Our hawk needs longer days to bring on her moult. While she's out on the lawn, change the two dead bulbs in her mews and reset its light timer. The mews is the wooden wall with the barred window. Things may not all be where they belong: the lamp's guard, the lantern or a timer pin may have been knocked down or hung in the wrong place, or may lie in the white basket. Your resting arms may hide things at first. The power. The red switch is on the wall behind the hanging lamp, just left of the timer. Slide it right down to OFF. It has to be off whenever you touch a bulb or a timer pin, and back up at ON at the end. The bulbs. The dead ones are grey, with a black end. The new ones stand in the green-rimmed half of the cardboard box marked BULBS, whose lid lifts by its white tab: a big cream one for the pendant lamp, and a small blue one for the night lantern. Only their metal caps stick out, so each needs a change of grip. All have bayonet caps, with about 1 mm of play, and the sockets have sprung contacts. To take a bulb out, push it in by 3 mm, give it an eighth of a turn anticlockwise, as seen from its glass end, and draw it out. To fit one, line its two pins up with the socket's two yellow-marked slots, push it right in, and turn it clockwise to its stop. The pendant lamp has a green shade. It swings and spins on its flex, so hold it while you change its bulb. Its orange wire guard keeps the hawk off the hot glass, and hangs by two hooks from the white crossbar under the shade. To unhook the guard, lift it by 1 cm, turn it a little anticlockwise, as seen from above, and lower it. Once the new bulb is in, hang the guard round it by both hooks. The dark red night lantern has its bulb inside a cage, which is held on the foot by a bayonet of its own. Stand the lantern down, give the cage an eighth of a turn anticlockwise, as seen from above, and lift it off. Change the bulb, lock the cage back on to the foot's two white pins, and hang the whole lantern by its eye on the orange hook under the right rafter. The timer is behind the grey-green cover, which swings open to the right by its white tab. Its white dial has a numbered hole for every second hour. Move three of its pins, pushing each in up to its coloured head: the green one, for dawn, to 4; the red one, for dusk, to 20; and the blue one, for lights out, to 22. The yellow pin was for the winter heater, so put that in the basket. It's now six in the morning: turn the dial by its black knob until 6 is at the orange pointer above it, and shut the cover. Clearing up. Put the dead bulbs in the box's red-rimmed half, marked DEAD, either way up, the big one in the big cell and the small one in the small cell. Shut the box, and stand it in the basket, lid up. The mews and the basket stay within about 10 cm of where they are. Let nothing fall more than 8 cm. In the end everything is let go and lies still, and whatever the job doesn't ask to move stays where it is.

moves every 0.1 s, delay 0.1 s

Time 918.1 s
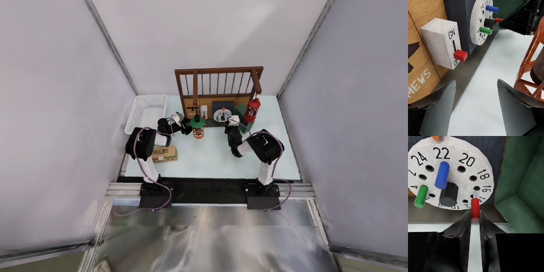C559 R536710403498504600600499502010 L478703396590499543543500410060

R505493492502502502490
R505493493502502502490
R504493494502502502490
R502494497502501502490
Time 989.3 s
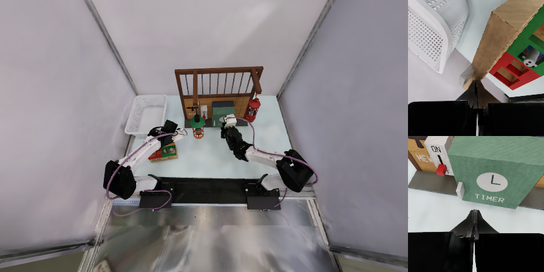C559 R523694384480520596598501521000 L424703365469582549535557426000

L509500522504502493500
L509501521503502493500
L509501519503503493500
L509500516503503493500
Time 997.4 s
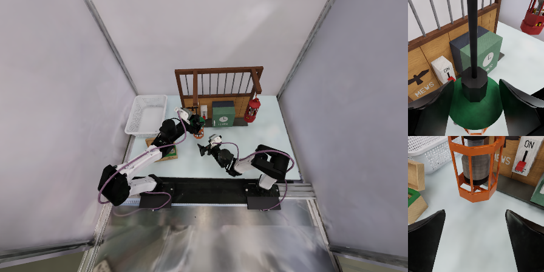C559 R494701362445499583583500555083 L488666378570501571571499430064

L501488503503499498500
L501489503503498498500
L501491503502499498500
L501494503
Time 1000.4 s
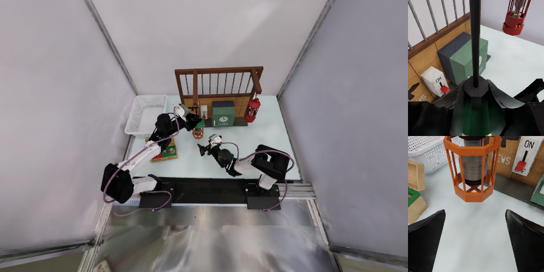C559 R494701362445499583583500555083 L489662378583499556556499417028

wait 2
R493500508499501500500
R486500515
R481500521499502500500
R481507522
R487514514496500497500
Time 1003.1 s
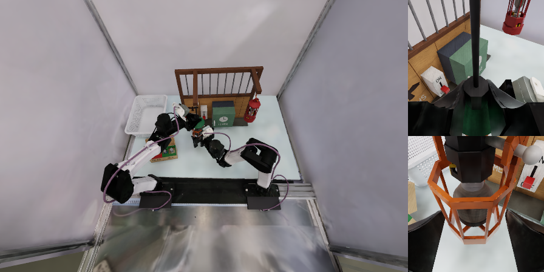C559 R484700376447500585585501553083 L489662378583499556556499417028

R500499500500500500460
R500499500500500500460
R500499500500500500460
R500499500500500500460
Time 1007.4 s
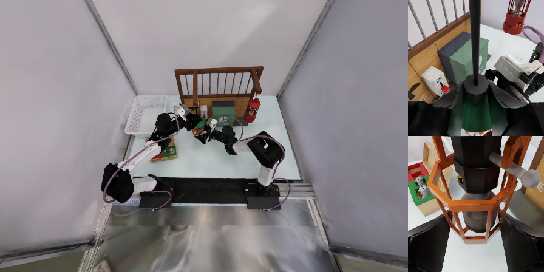C559 R484699376409500541541500591064 L489663378583500556556500417030

R505527501499500496490
R505534500498499495490
R506540499497499494490
R507547498495500493490
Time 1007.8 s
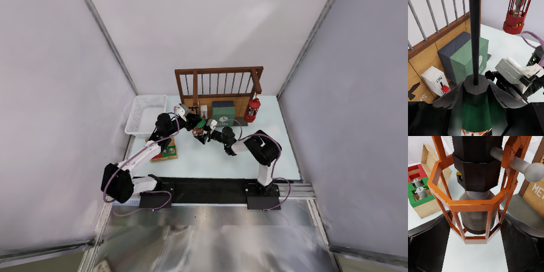C559 R483699377408495540540497592064 L489663378583500556556500417030

R508551498493500492490
R509556498492501491490
R510563496489501489490
R511570495487501487490
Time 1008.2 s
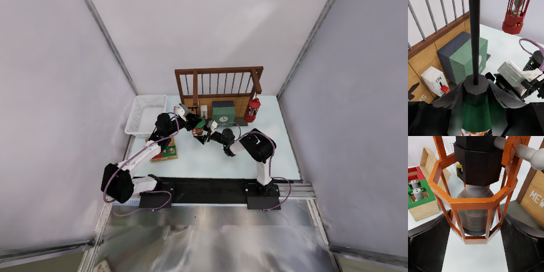C559 R482700378409487539540492591064 L489663378583500555555500417030

R513575494484501483490
R513575493482501482490
R513575492480501481490
R513576492480501481490
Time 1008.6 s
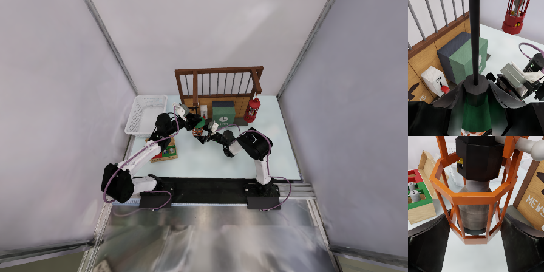C559 R483700378409483539541489591064 L489663378583500555555500417030

R513575492480500481490
R513576492480500481490
R512576492479501480490
R512575492479501480490
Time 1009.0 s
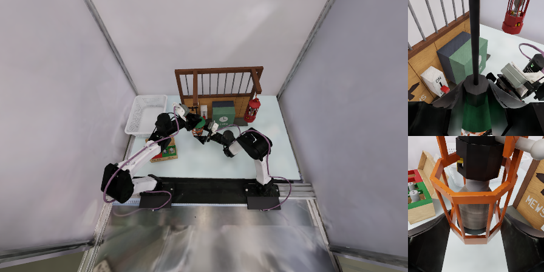C559 R483700378409482538541488591064 L489663378583500555555500417030

R512575492479501480490
R512576492479500480490
R512576491479500480490
R512576492479500480490
R512575492479501480490
R512575492479501480490
R500500500500500500490
hold
R500503500
R501504500
R501504500
R501503499498500498490
R502502499497500498490
R503502498496500497490
R503501498494499496490
R504500497493499496490
R504499497493499495490
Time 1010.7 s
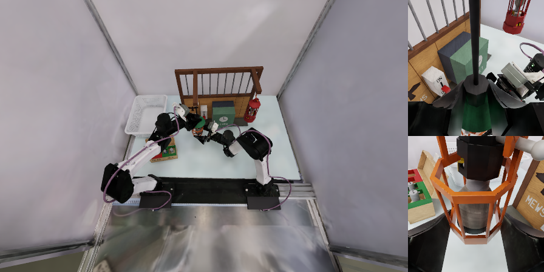C559 R483700378409483538540489591064 L489663378583500556556501417030

R505499497493500496490
R506498497493500496490
R506498496494500496490
R507498496493499496490
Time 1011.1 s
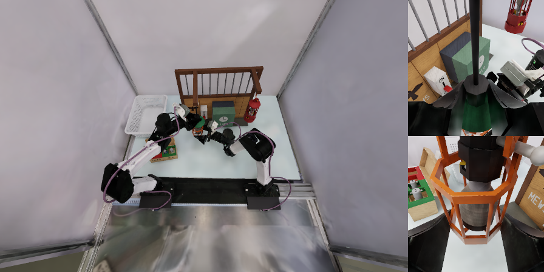C559 R483700378408488538539491592064 L489663379583500556556502417030

R507498496493500496490
R508498497493501497490
R509499498493501497490
R509500499492501496490
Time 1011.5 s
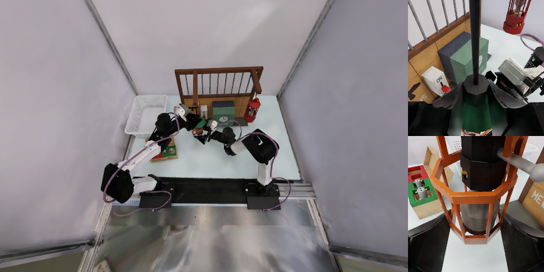C559 R483699377407492537537494593064 L489663378583500556556500417030

R509501499493501497490
R509501500494501498490
R508501500496502498490
R507501500497502499490
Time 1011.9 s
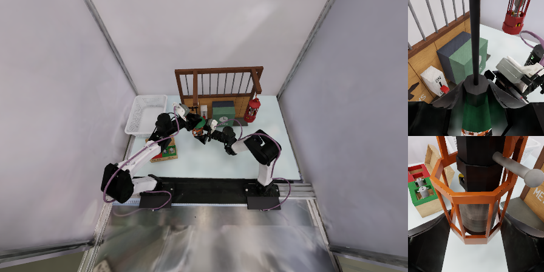C559 R483698376407494537537496593064 L489663378583500556556499417030

R508501501497502499490
R507501500497501499490
R506501500
R503502498
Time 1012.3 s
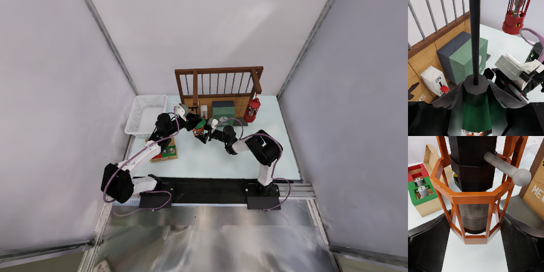C559 R485698377408496538539498592064 L489663378583500556556499417030

R501503497
R500503497
R499502498
hold
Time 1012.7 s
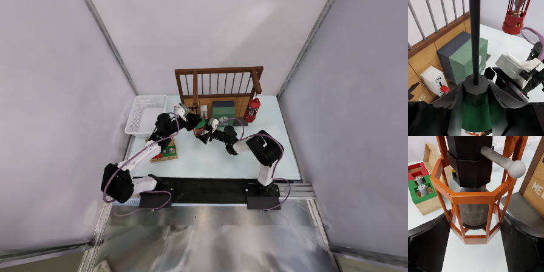C559 R485699377408497539539499592064 L489663378583500556556499417030

hold
R499497499
R499495499501498500490
R499495499501493500490
R499496499501488500490
R499495500501484500490
R497495501501481500490
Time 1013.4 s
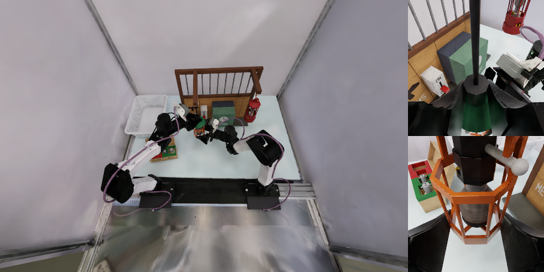C559 R486699376406497534534498594064 L489663378583500556556499417030

R495497501501480500490
R494501499500479500490
R494501498500479500490
R495501498500478499490
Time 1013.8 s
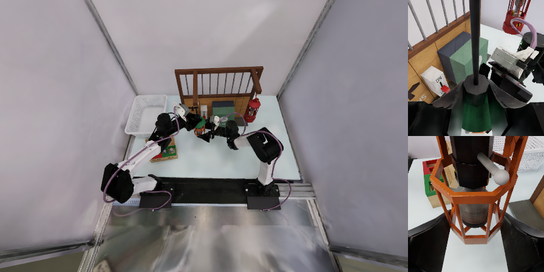C559 R486697376402496518518498598064 L489663378583500556556500417030

R496501498500483499490
R496501499500489500490
R497501499500493500490
R497501501500496500490
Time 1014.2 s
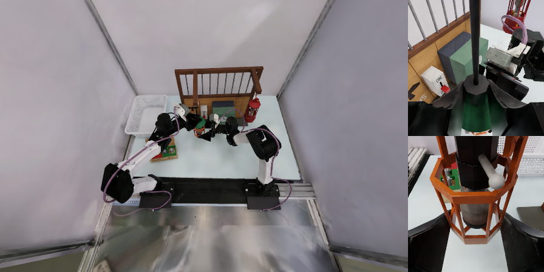C559 R486697375400497504504499600064 L489663378583500556556500417030

R497501504
R496500506
R497500506
R498501505
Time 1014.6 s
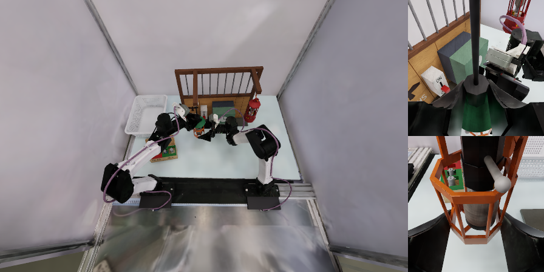C559 R485697375400496500501498600064 L489663378583500556556500417030

R500501503
R500501502
hold
hold
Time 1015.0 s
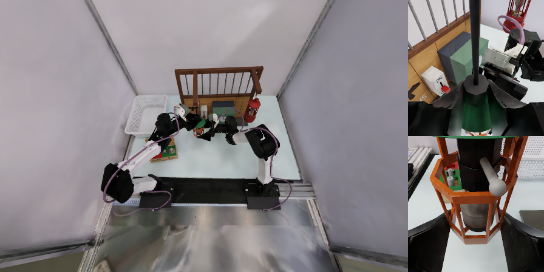C559 R485697375400496500500498600064 L489663378583500556556500417030

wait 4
R501507502
R502514503499500498490
R502520503
R502522502
R501521500
R500520499503499501490
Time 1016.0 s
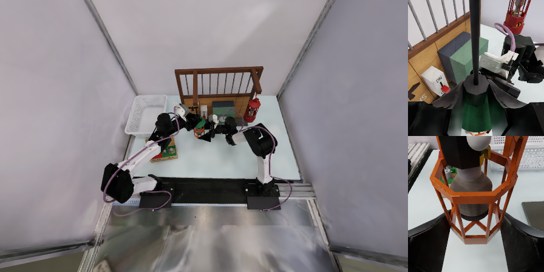C559 R486704377400499501501503600064 L489663378583500556556500417030

R500518498504499502490
R501517497505499502490
R502517497505499501490
R502517496504499501490
